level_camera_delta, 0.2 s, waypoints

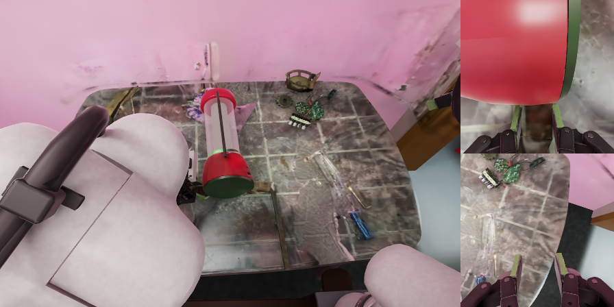R 523 548 482, -18 91 38, 90 0 43, 45. L -81 833 365, 64 77 4, 7 0 -100, 40. Camera 855, 1 86 51, 100 -1 0

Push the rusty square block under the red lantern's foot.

R500500500500500500501 L499500500501499500525
